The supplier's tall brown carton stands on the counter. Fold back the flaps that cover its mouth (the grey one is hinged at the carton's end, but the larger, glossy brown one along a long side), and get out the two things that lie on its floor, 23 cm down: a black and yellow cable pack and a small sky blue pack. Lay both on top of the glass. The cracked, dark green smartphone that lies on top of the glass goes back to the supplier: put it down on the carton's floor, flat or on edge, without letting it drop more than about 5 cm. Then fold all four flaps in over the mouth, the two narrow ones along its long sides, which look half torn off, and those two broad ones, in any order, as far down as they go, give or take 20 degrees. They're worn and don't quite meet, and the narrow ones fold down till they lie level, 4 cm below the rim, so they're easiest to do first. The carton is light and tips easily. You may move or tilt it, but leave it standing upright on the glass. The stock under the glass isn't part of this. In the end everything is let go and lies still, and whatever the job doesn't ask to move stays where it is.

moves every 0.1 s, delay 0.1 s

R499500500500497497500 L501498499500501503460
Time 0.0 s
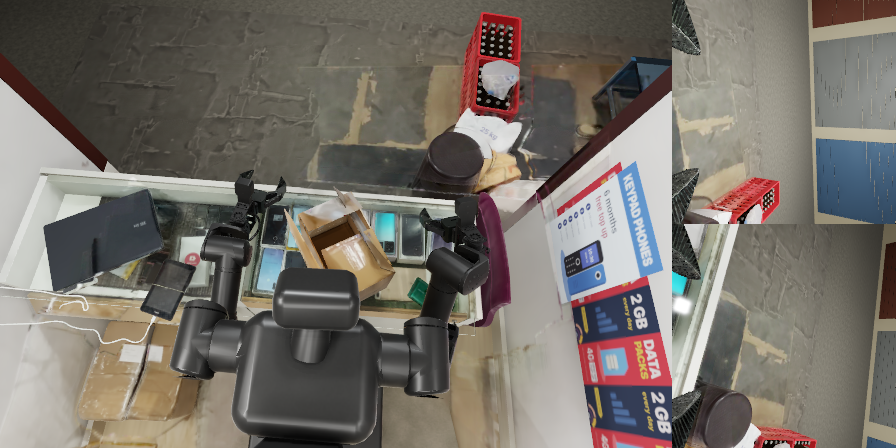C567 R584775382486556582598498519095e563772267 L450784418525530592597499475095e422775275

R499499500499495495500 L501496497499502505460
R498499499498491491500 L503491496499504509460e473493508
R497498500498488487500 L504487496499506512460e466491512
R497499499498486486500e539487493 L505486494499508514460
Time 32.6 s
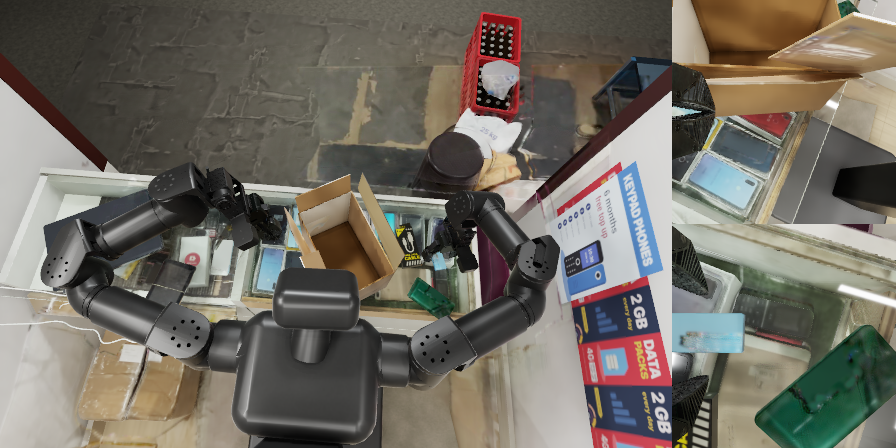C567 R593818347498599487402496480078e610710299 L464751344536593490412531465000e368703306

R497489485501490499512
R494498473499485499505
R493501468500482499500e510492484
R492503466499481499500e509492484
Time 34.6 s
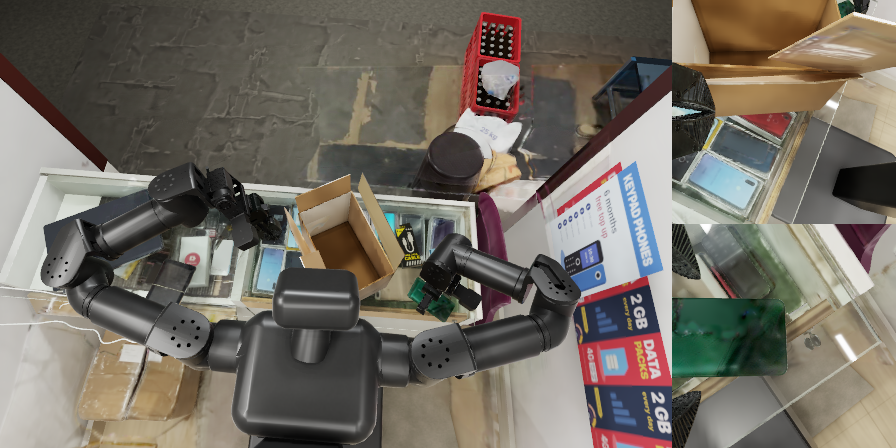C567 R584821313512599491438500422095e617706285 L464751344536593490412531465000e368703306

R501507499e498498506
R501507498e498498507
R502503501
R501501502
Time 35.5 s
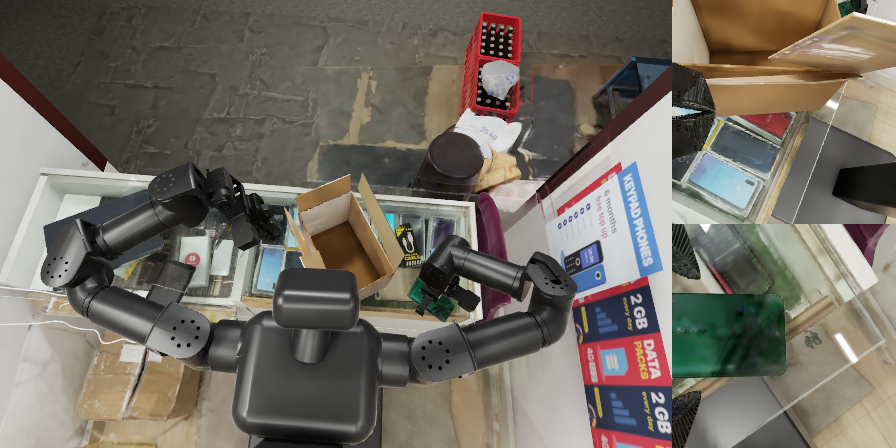C567 R584824313512599490438500422093e617706287 L464751344536593490412531465000e368703306

R500500500500500500469
R500500500500500500483
R500500499500500500485
R500500499500500500485
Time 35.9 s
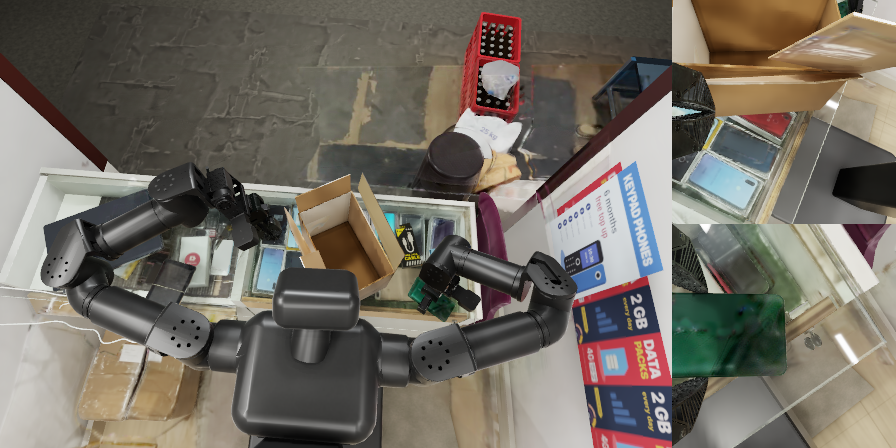C567 R584824313512599491438500422076e617705286 L464751344536593490412531465000e368703306

R500483500500501500485
R499466500
R498450507502506500490
R497442509502512500490
R497440512503514500490
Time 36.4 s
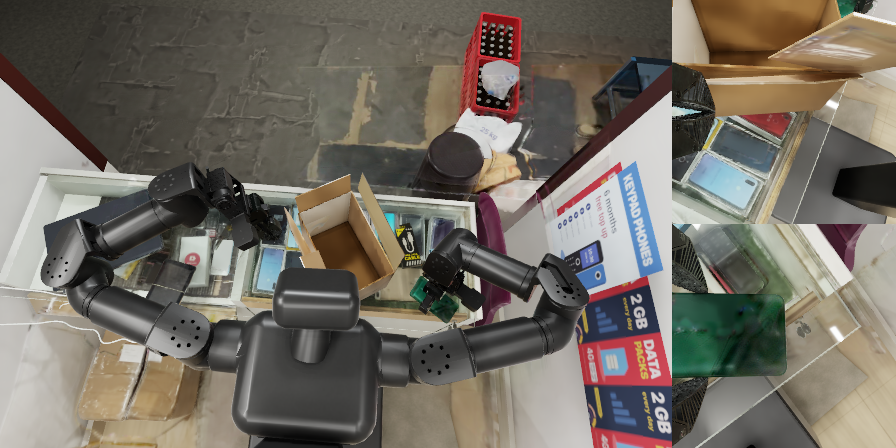C567 R583809311511599487433498426076e618701283 L464751344536593490412531465000e368703306

R498440513503514499490
R498443511502513500490
R499447510502513500490
R496449509502512499490
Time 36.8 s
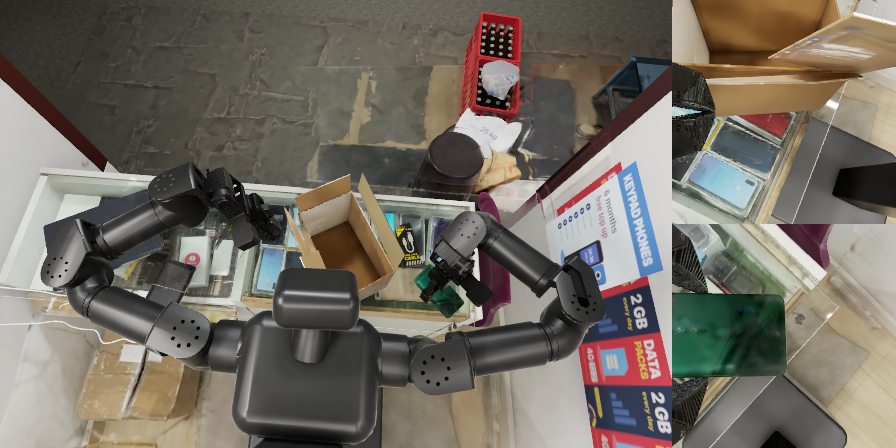C567 R580786312508599486420498441076e619695280 L464751344536593490412531465000e368703306

R494450510502510499490
R490450511502509499490
R488450512502508499490
R488455512502506499490
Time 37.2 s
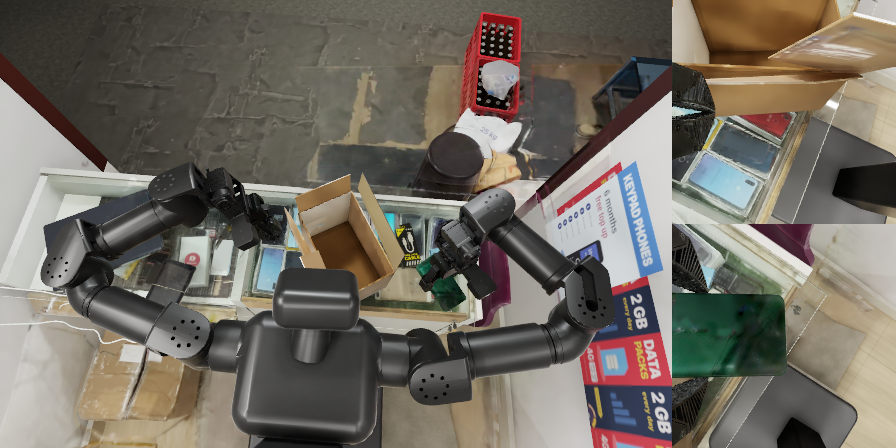C567 R576766315507599484411499454076e619687279 L464751344536593490412531465000e368703306

R488459511502505499490
R493476507502503499490
R499492505
R501499501
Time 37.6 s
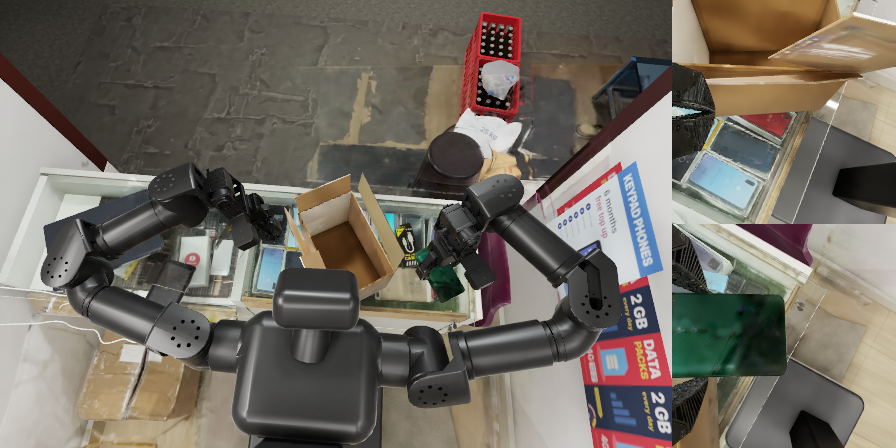C567 R572753318506599486409500459076e616678280 L464751344536593490412531465000e368703306

hold
hold
R485499505
R471500509
R469500509
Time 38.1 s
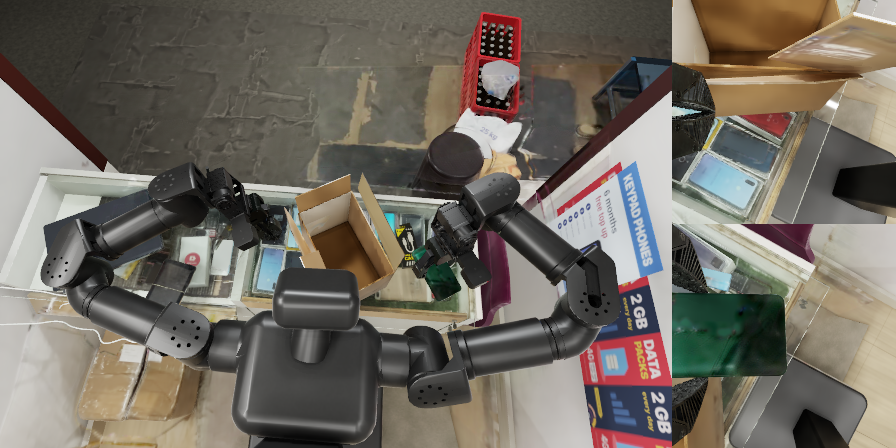C567 R569753319506599486408500460076e615677282 L464751344536593490412531465000e368703306

R469501509
R467501510
R466501510
R466501510e481495527
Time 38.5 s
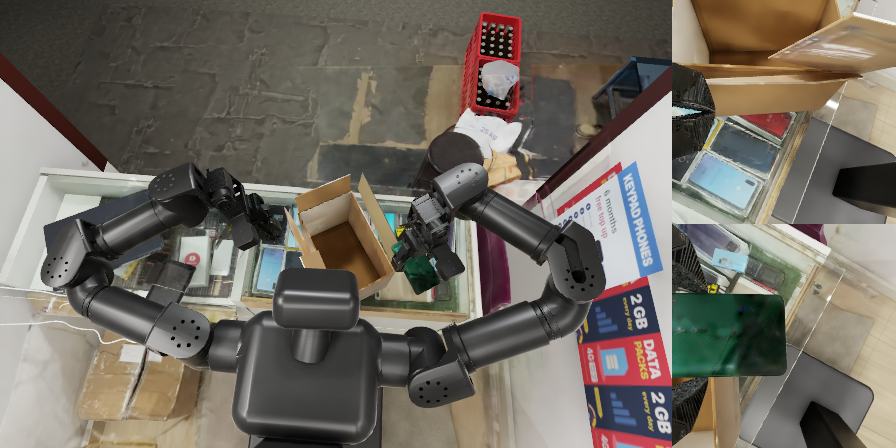C567 R555753324506599486408500460076e609671292 L464751344536593490412531465000e368703306

R466501510e480497527
R466501509
R466501510
R465501511
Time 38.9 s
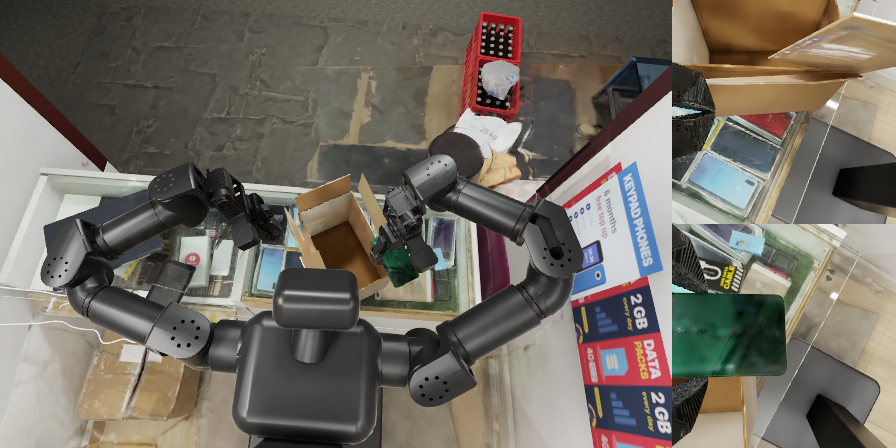C567 R542753328506599486409500460076e601669303 L464751344536593490412531465000e368703306

R465501510
R466501510
R465502510e475503523
R466507510e475508523
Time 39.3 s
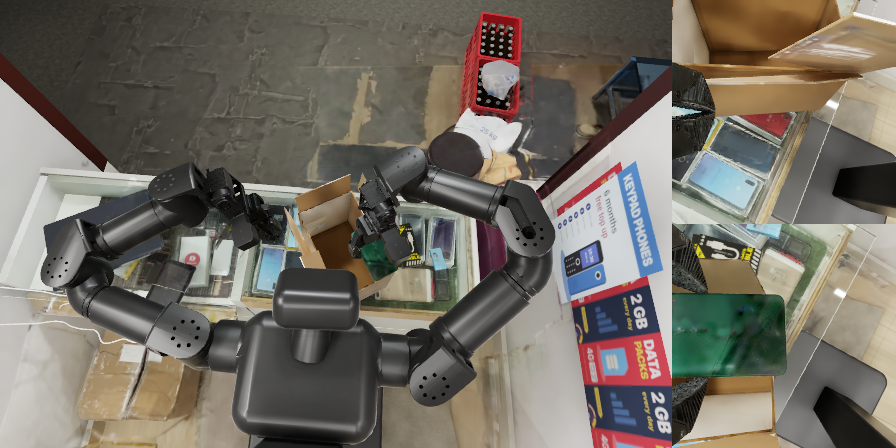C567 R528754333507599486409501460076e590666312 L464751344536593490412531465000e368703306

R467513508499498501490
R475520506
R481525505
R489531502499499500490
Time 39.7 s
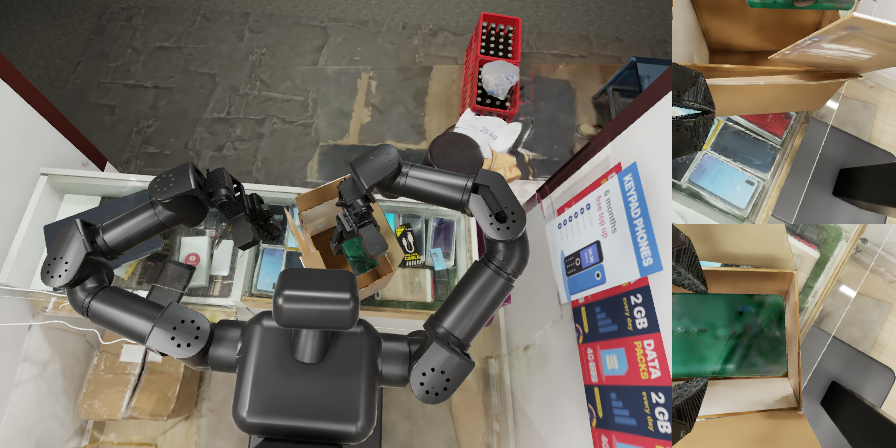C567 R517759337506599487409500458076e582670320 L464751344536593490412531465000e368703306

R494535500
R498537499499499500490
R499537498e500530509
R499537497e501531508
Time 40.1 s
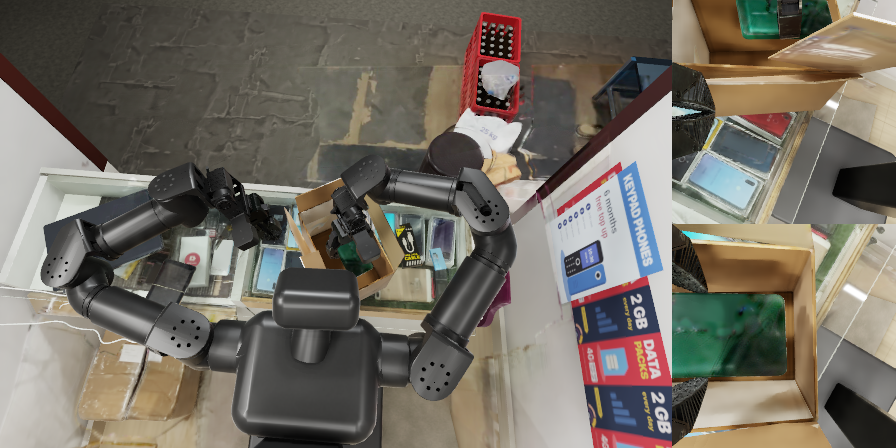C567 R515773339507599487410501457076e579678325 L464751344536593490412531465000e368703306

R498537497
R499537497
R499537497
R500538496
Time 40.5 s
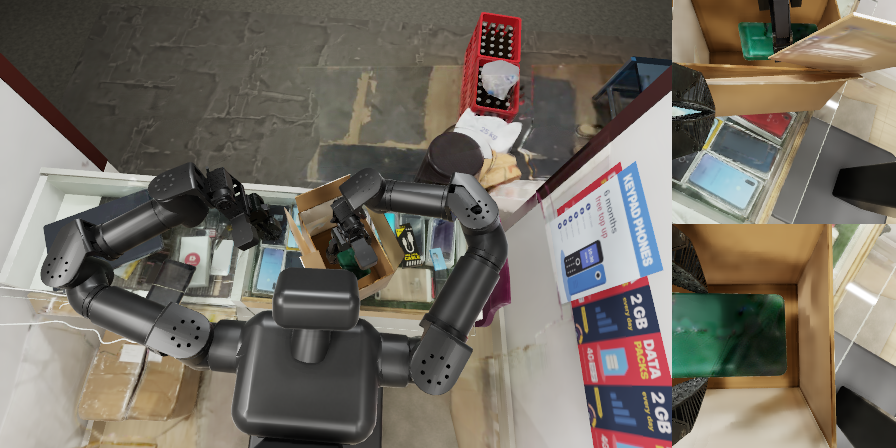C567 R515788339507599487410500457076e579688327 L464751344536593490412531465000e368703306

R500538497
R500538497
R500526497e498523501
R500526496e498524501
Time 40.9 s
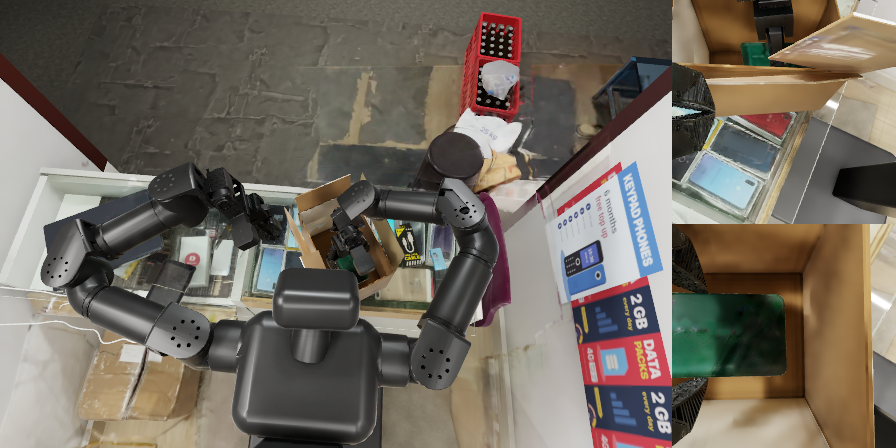C567 R515802339507599487410501457076e577697329 L464751344536593490412531465000e368703306

R498528498
R499528497
R499524497
R499514497
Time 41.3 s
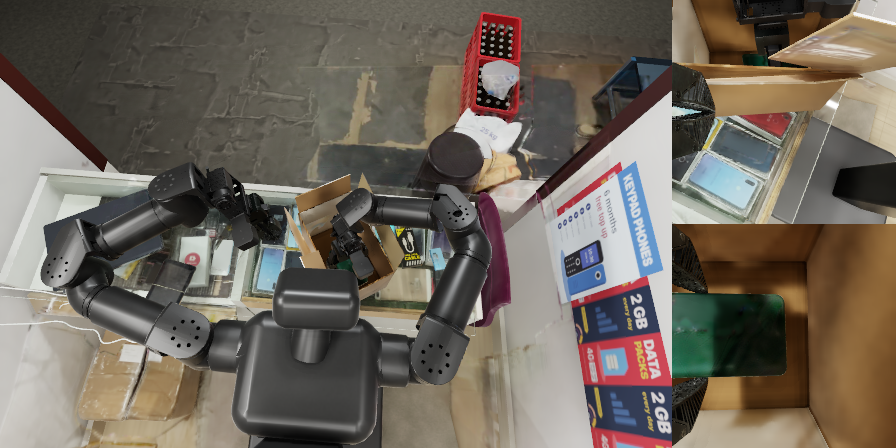C567 R515812339507599487410500457076e576705329 L464751344536593490412531465000e368703306

R500511497
R500511500
R500512499
R500510498
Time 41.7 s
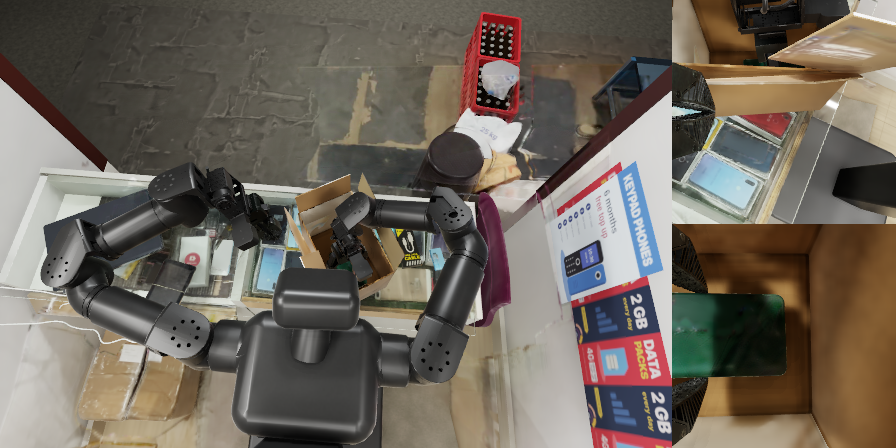C567 R515817338507599486410500457076e575708329 L464751344536593490412531465000e368703306

R500509498
R500508499
R500506499
R500506499
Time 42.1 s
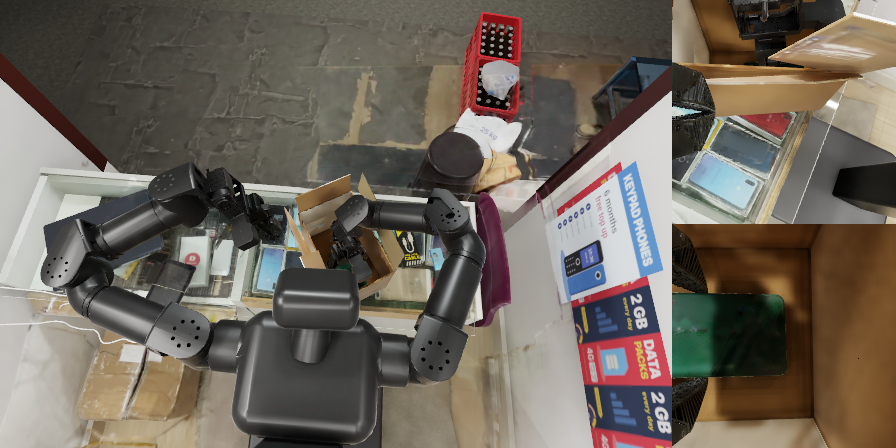C567 R515820338507599486410500457076e574710330 L464751344536593490412531465000e368703306

R499507499
R500506499
R500503499
hold
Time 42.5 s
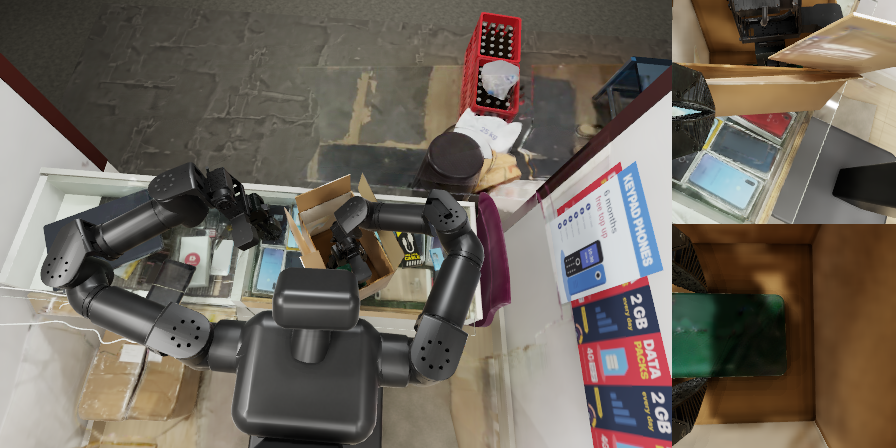C567 R515822338507599486410500457076e573711330 L464751344536593490412531465000e368703306

hold
hold
R500500499500499500514
R500500500500499500511
R500482500500500500509
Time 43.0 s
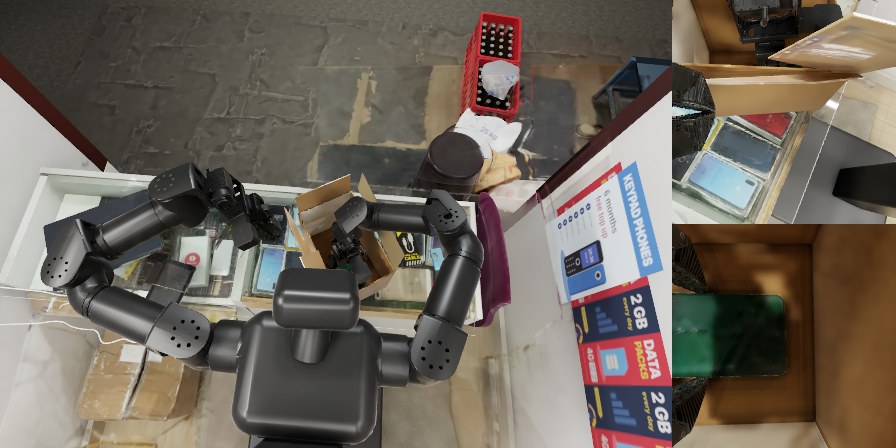C567 R515822338507599486410500457079e574710330 L464751344536593490412531465000e368703306

R500464500
R499448504
R499441505
R499438507503499501500
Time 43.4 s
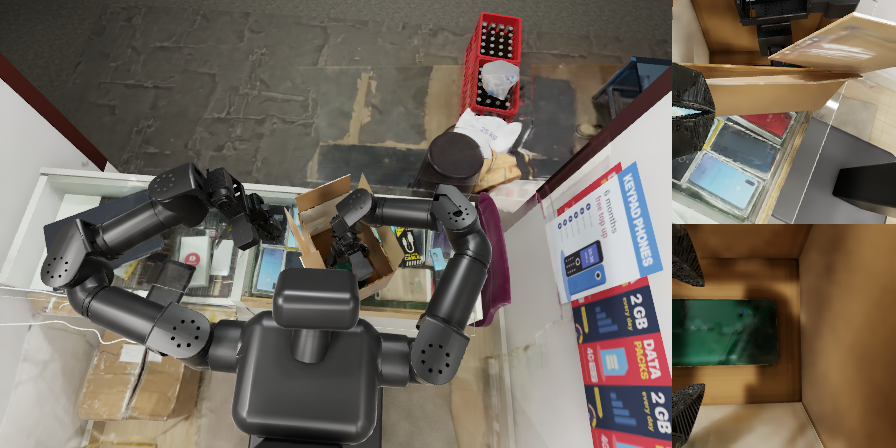C567 R515807336507599484410500457086e577703329 L464751344536593490412531465000e368703306

R500438507504499502500e518472491
R500439507505500503500e522475488
R499440506506501504500
R501442507507501505500
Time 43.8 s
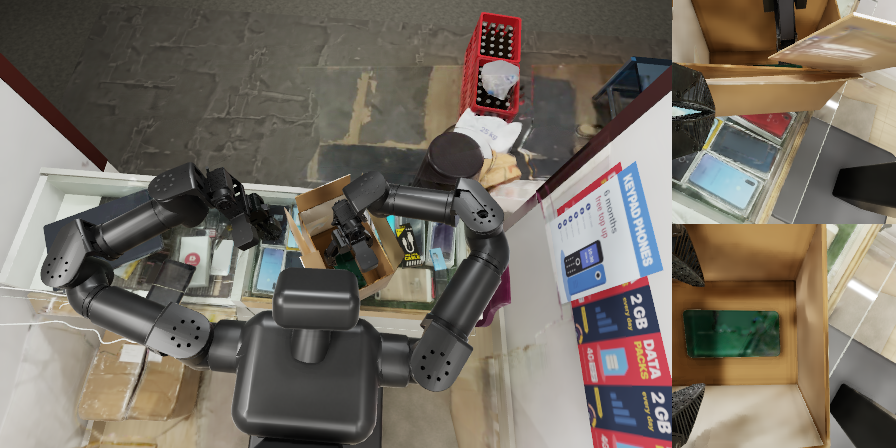C567 R514783337505599488410499457086e583691325 L464751344536593490412531465000e368703306

R503444509507501505500
R508453511505502506500
R510461514505503508500e525493480
R515466517504505510500e530502477
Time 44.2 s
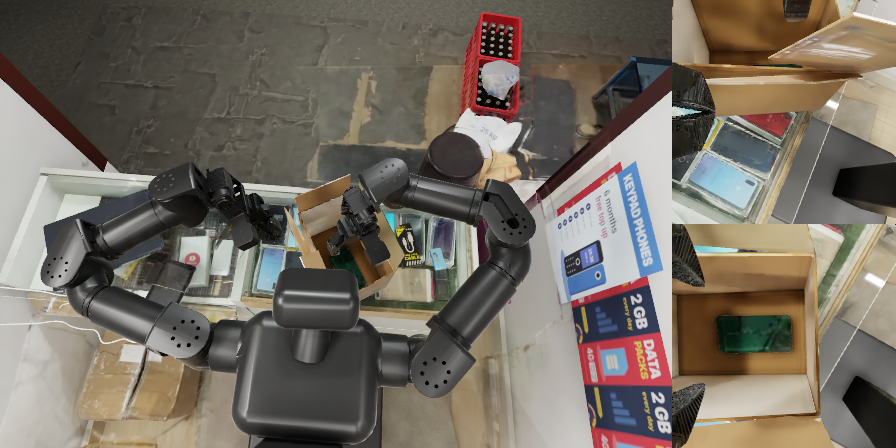C567 R516763340497600495409495459086e591682318 L464751344536593490412531465000e368703306

R517468517504505512500
R512482512502504508500
R505494506501502503500
R500499501
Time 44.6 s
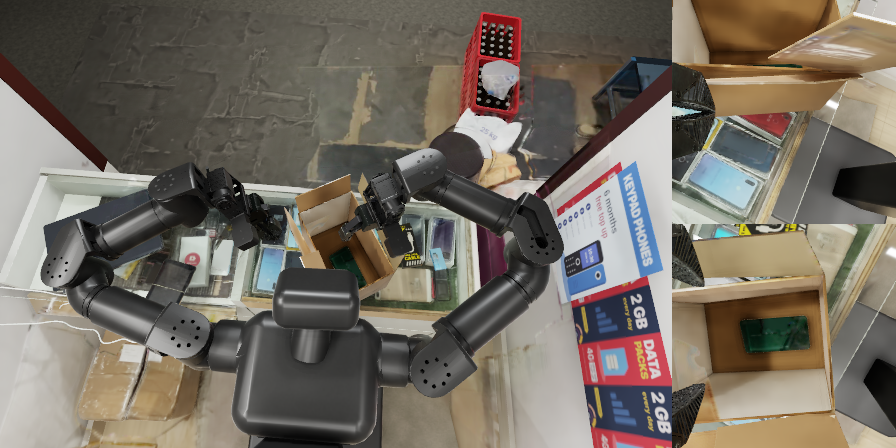C567 R521753345485599500408486463086e600683311 L464751344536593490412531465000e368703306

hold
hold
R511498508500502503460 L508511503503499497500
R521497517500503506460 L517521506506499494500
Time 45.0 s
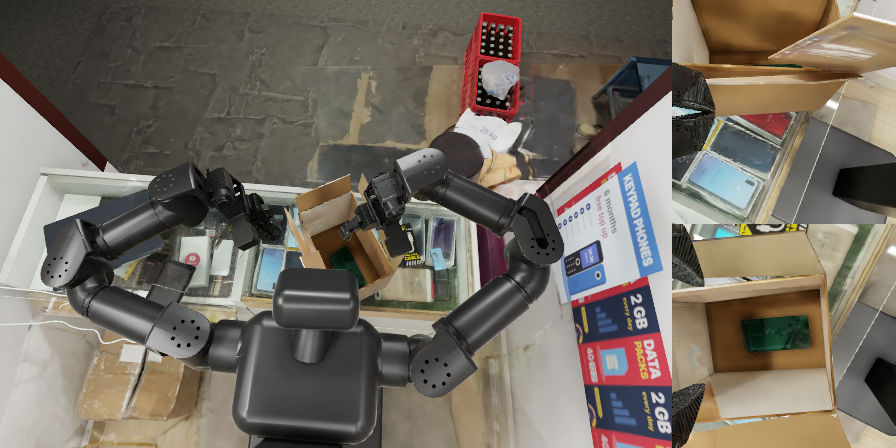C567 R522753346483599500408485463083e601683310 L465752345537592491412533465000e368703306

R525497521500505507460 L518524503504499495500
R523498518500505507460 L518521503503499496500
R525497520501505508460 L524507507502500498500
R527497523500506508461 L529496509
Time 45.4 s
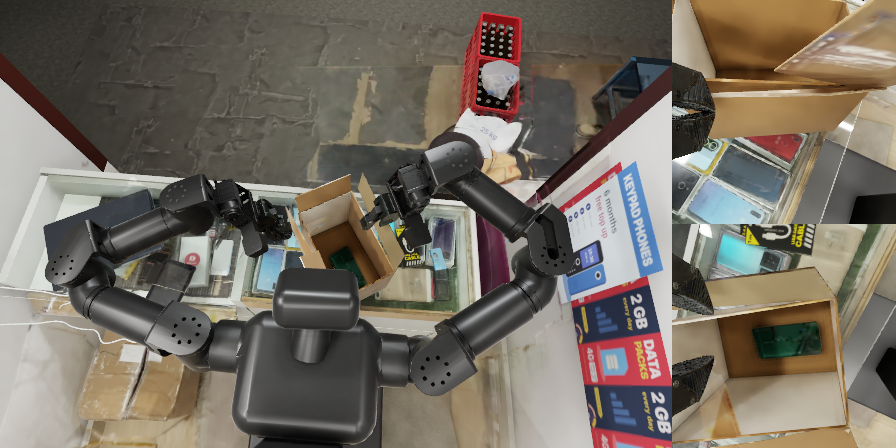C567 R531752353474596502409476467033e605687306 L472759348544590498415541466000e369706307

R528496523500506508474 L531489514
R528499523500506509489 L531493515500500501500
R528501523500506509500 L531499516499500502500
R525512521500507509500 L530508515499500503500
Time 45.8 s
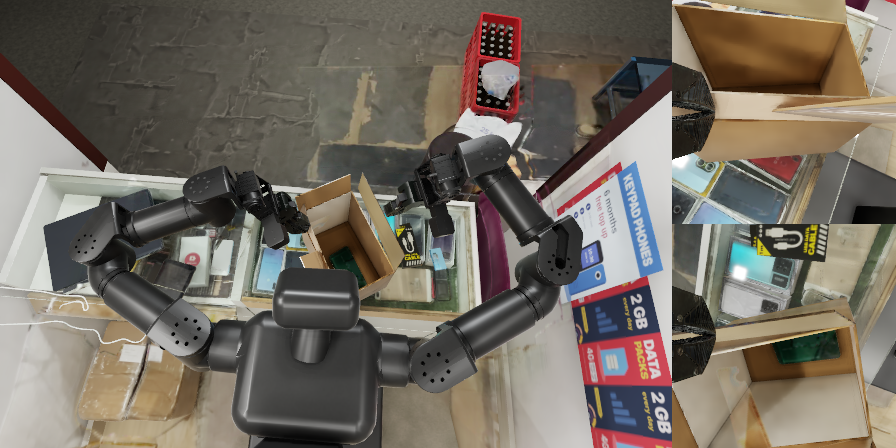C567 R542751362462592505410465473000e608691302 L485757352543590498415540466000e378707319

R521520519500507510500 L529514514499500504500
R503525505499504506500 L524521510496500507500e535513528
R486526493499502503500 L519525509494500510500e538513526
R476514487 L514524505496500506500
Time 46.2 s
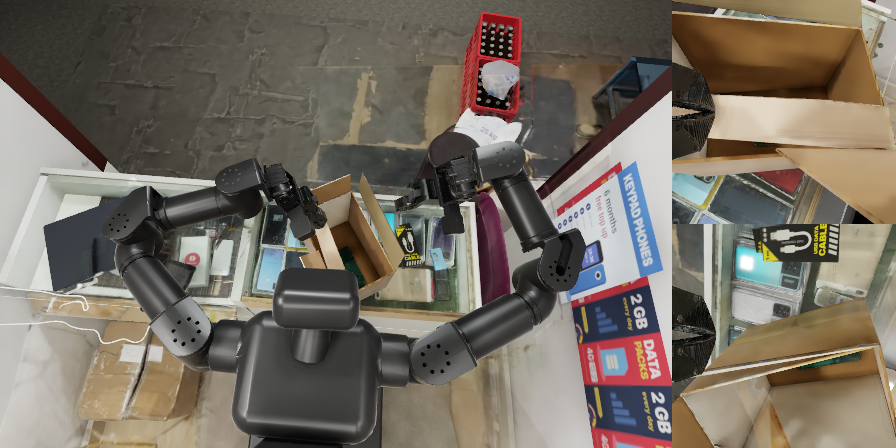C567 R546758367454588509413456480000e610697300 L495764357535594495412531465000e390710330

R478502486 L509520504
R475492486 L500502500499500499500
R473487485 L495484496498501498500
R471491484501499498500 L491471495498501497500
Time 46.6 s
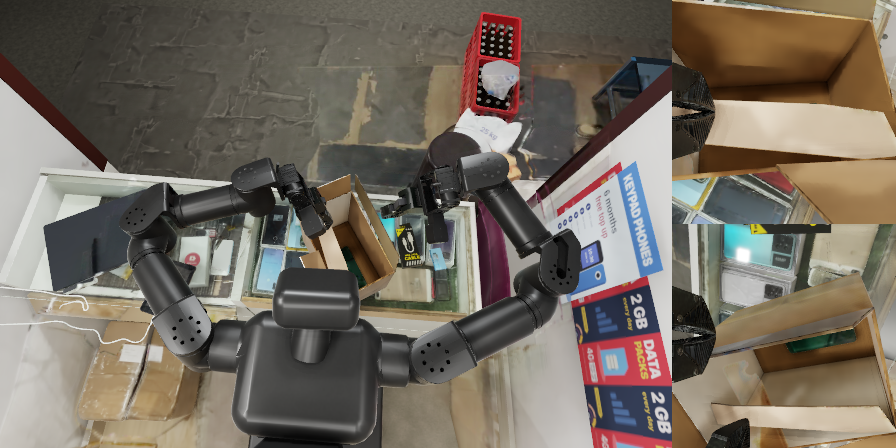C567 R536758362453588508413455480000e611699299 L497768358532594491411527464000e395713333

R470497484502499496500 L490466494498501497500
R470506483501499497500 L487467491498501497500
R470512483501499498500e497510505 L485469487498501497500
R475521485503499493500e495512507 L482475483499501497500
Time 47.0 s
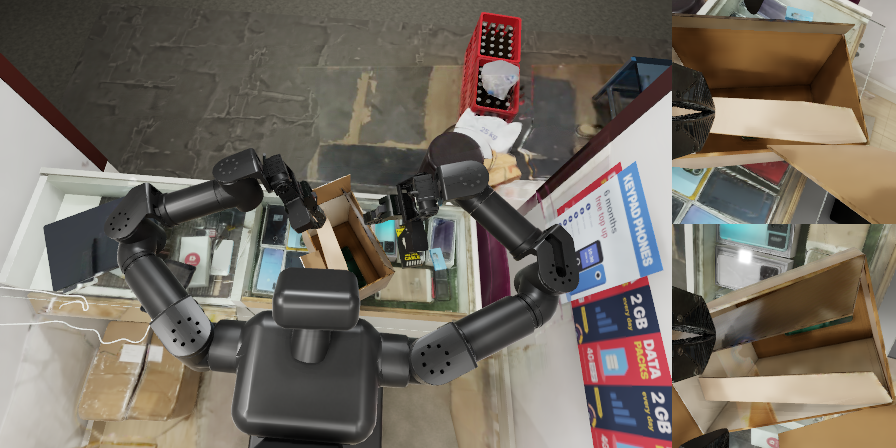C567 R524758357456589510411459480000e611698300 L492756354536592486412529464000e390709330

R477525485505499490500 L481479480499502498500
R482526487503498493500 L479482478498502498500
R488527489 L479483477499501497500
R495504498501499500500 L478484477499500498500
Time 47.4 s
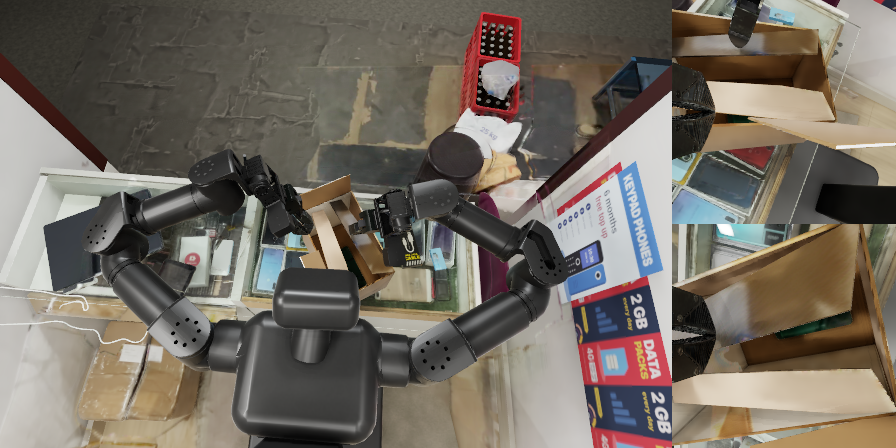C567 R517768353466593515408469477000e609701303 L484748345539590483412531464000e381706323

R499480502502498501500 L479484476498501498500
R500466511505498501500 L481486475
R501464516506498501500 L482488474499501498500
R497466518505498501500 L493497471
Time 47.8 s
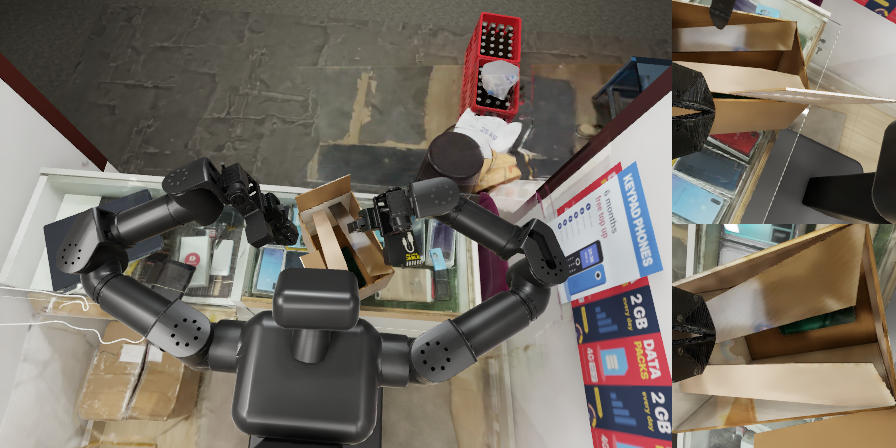C567 R516761354464592516409469473000e608700304 L475742335541589479412532464000e373704314

R494467522505498501500 L502506470
R492471523505498501500e489495513 L511508470
R491474523504499501500e488497514 L516505474
R488477523503498502500 L524495486
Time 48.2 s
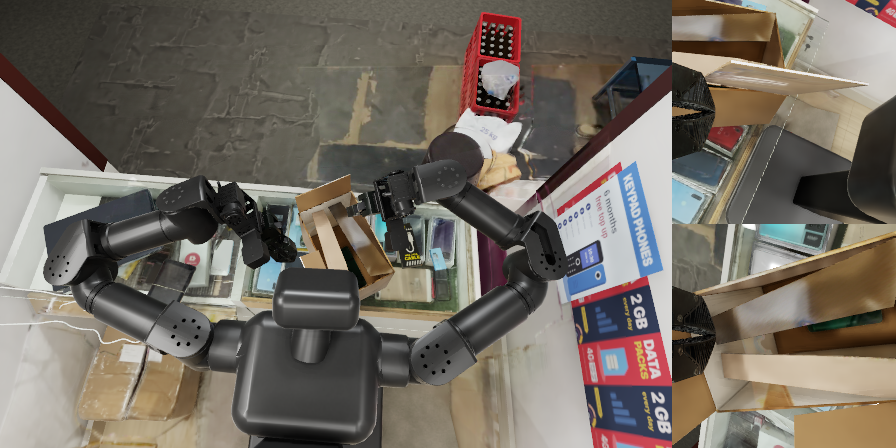C567 R514749362463590521410470469000e605696308 L477743324542588479413533464000e371703310

R487477525504498502500 L529486497
R486476528504498501500 L532485506
R486477528504498501500 L533488511e531503536
R484483530503499501500 L534493513e534504534
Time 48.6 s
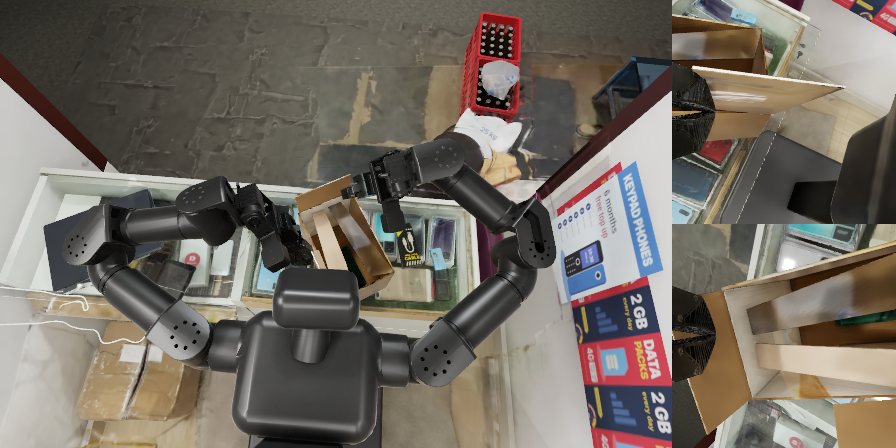C567 R510741372461589524411470466000e598694314 L488739323542588479412533464000e379702321

R483488531 L534496512502500500500
R482495531 L532502513505498503500
R482500531 L532506514508497504500
R486511524 L529511512507498503500
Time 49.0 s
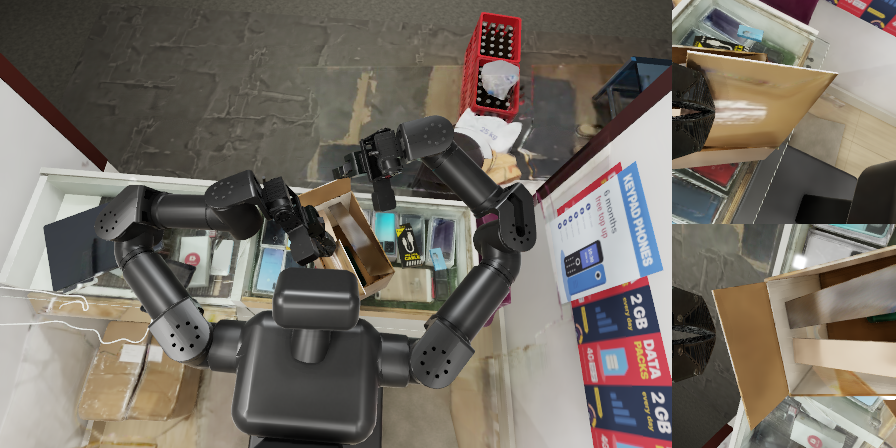C567 R504737385460588526412470465000e589692322 L502739328540590485413533464000e393702333

R489520517 L525514512505499503500
R493526510e490519507 L522520513503499502500
R494525505e494520504 L521524513502499501500
R502515489 L516529512505498502500
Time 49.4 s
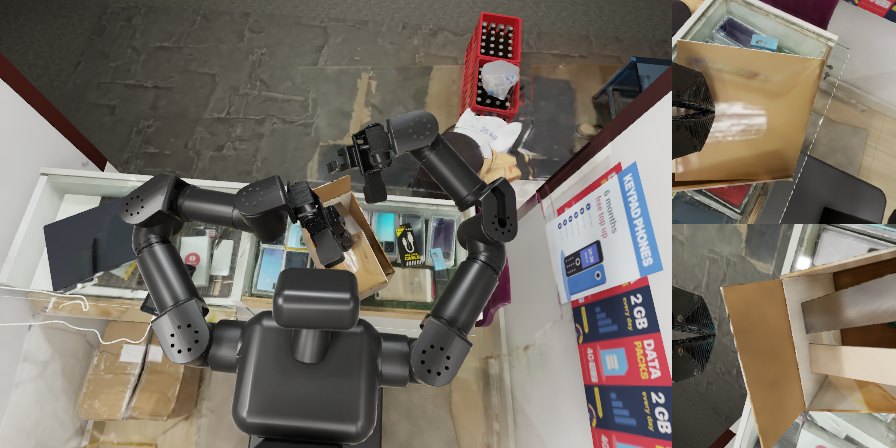C567 R501745392460588526411471464000e584695326 L512745334538592492413533465000e404700339

R511505475 L514532511508497503500
R517501470 L509533508508498503500
R518505469 L507533508507499502500e512511504
R517509470499499500500 L503526506503499502500e506512502
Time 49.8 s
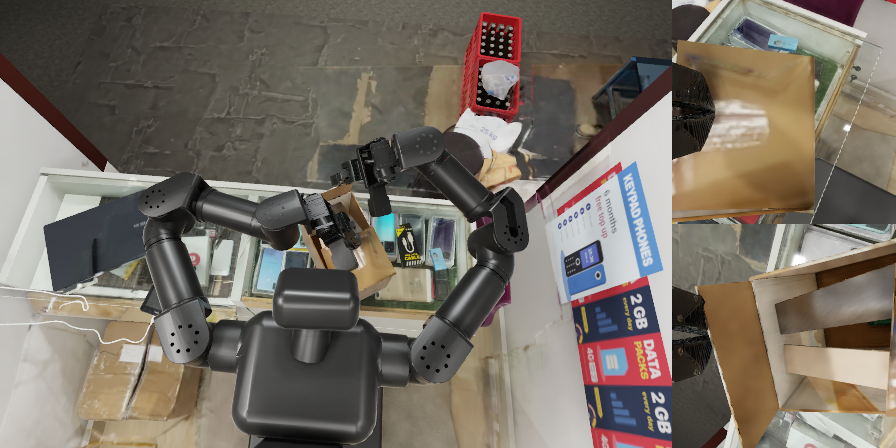C567 R504747383460588526412470464000e591699321 L518757339536593504413536465000e410702341

R516512473498499501500 L501520501
R514518476492498502500 L494495499
R513524478486497502500 L488477494
R509518488489498501500 L492478497
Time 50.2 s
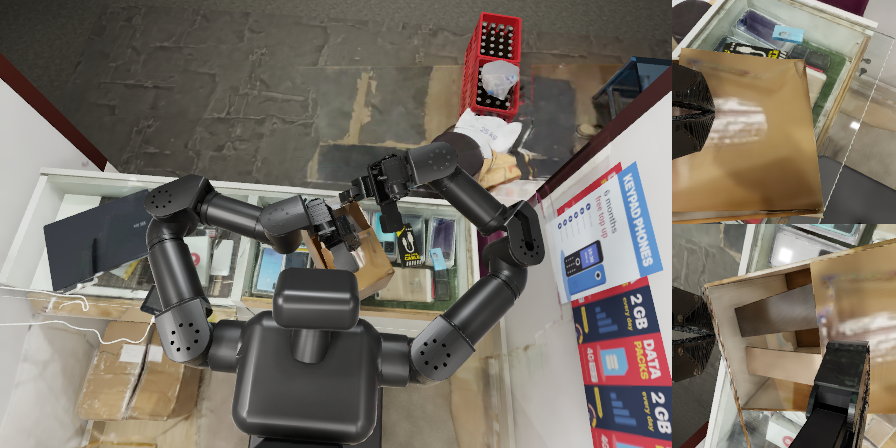C567 R510753372457589517414465464000e598702315 L517761339534594505413534465000e411704341

R505517494495499501500 L496484499
R503518493497499501500 L494488497
R506506496 L497491499
R506491500 L499496500
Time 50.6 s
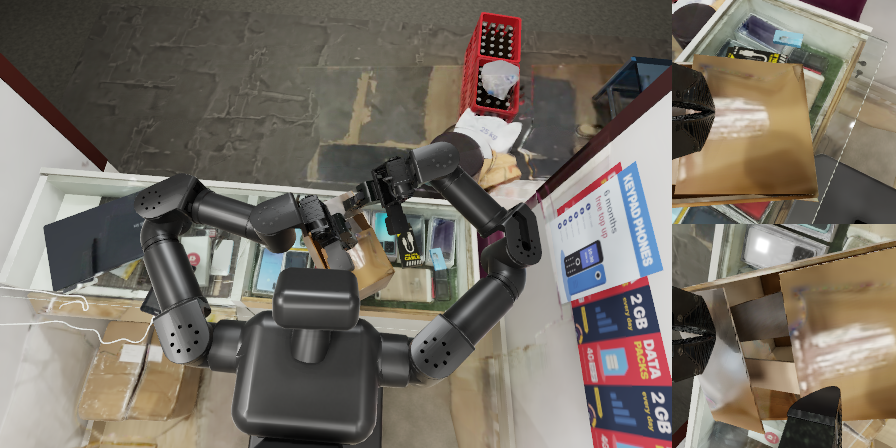C567 R512759368455589509415461465000e598704315 L514755338535594505413534465000e408702340

R506485504
R505488503
R504490503e500499500
R504492502
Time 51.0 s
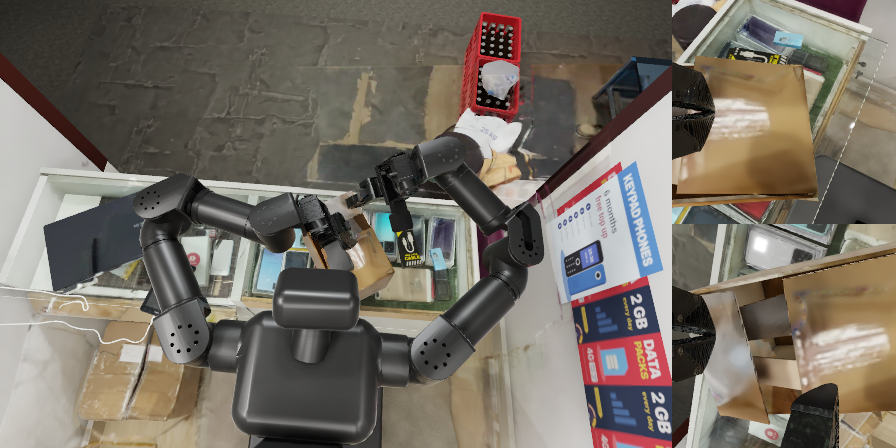C567 R514755369456589509415461465000e598702315 L514754338535594505413535465000e408701340

R501493502
R502494501
R501495501
R502495501
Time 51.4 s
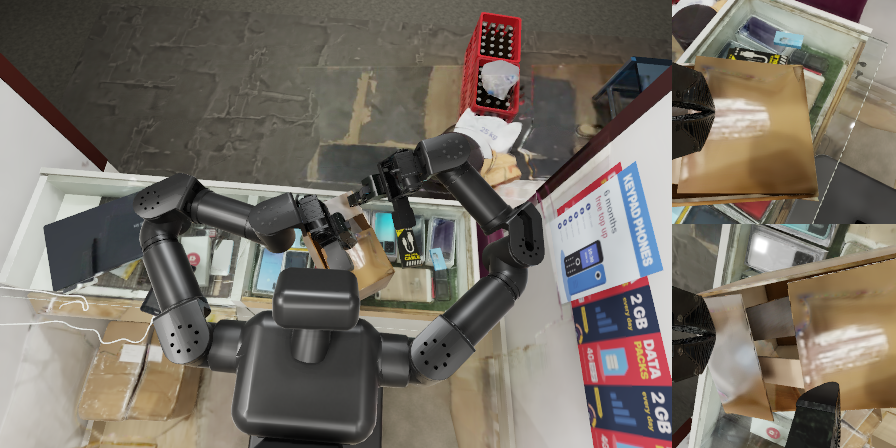C567 R515752369455589509415461466000e598702315 L514754338535594506413535465000e408701340

R503495502
R502496502
hold
hold
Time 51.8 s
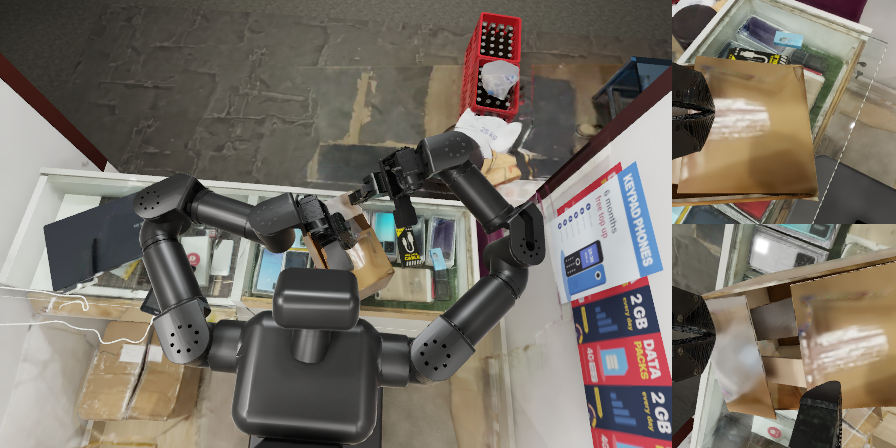C567 R516751370455589509415461466000e598701315 L514754338535594506413535465000e408701340

hold
R508493498500500500540 L491493503500500500540
R516486496500500500540 L483485505500500500540
R526479497501500500540 L476477509501500499540
R530476496501501500540 L471473510501500499540
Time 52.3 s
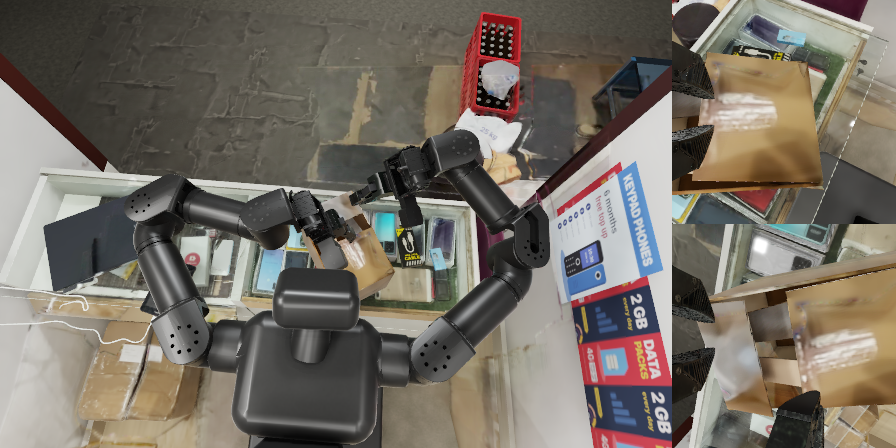C567 R519747368455589508415460465031e600699313 L509750339535594505413534465032e403700338

R529476497501501499540 L472474511501500500540
R526479497501501499540 L475476510501500500540
R515488499501501500534 L487486507500499499533
R506496501500501500521 L497494504500499499520
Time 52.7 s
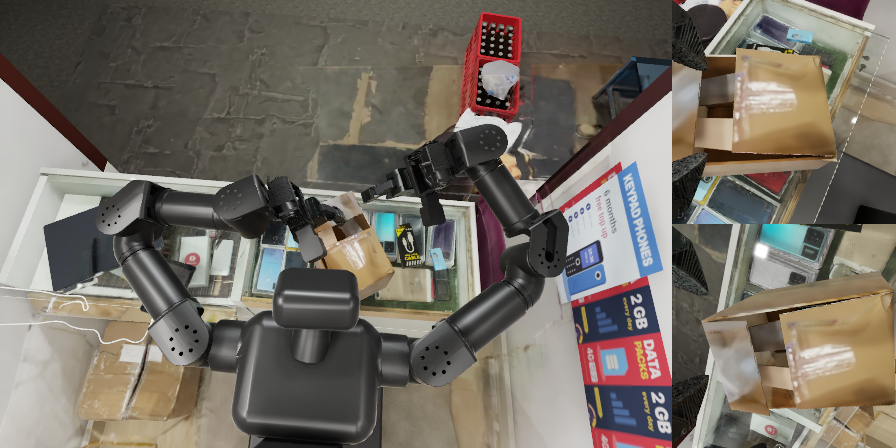C567 R529739366455589509415461465078e604694309 L499741343535594505413534465080e393697333

R501500500500500500511 L500500500500500500510
hold
hold
hold
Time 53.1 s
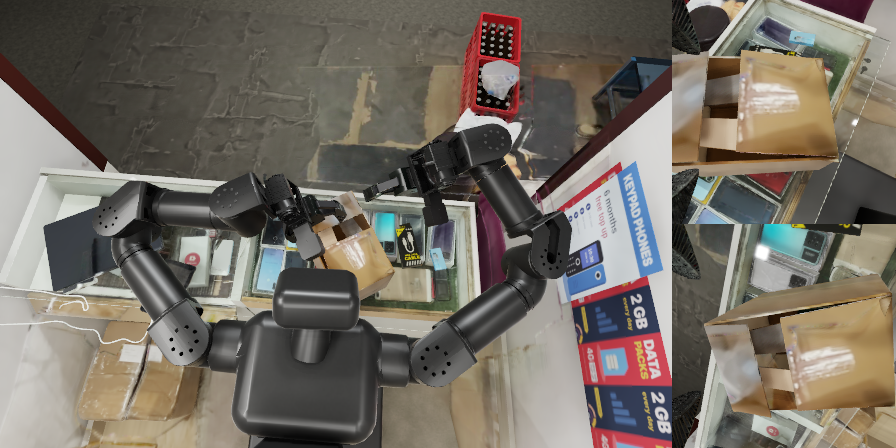C567 R530738366456589509415461465095e604694308 L498740343535594505413534465095e392697332

hold
hold
hold
hold
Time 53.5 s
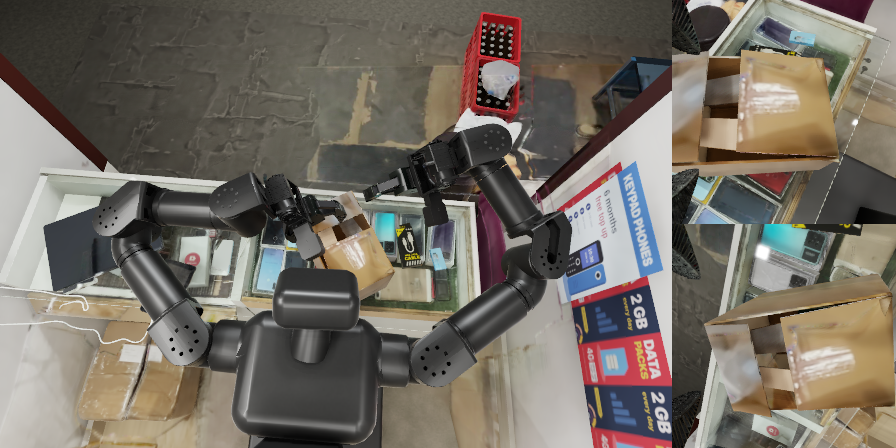C567 R530738366455589509415461465095e604694308 L498740343535594506413534465095e392697332

hold
hold
hold
hold
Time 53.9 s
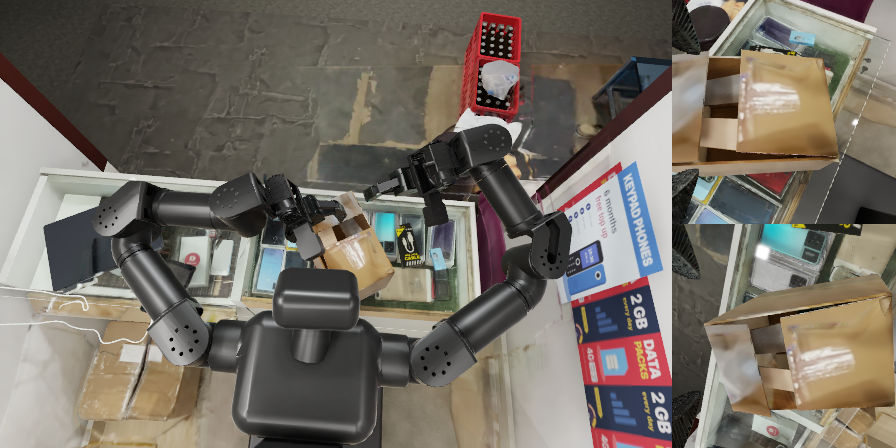C567 R530738366455589509415461465095e604694308 L498740343535594506413534465095e392697332

hold
hold
hold
